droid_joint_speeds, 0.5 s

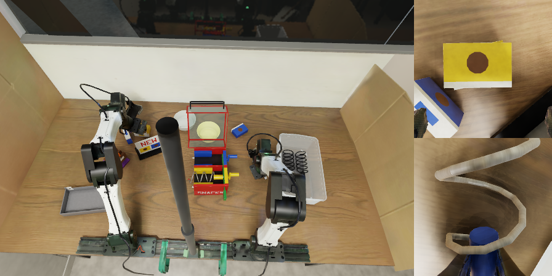R joints -2 99 54 -28 11 -28, 340 -301 25, 24 -21 -95, 35 -89 29, 20. L joints 9 125 109 -52 11 22, 509 310 104, 38 -11 -92, -24 -97 2, 92. Camera -112 -36 1008, 54 0 -84, 3 -100 2

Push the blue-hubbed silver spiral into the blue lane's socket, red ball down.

[0.15, -0.22, 0.59, -0.90, -0.03, -0.13, 1.00, 0.00, 0.00, 0.00, 0.00, 0.00, 0.00, 0.00]
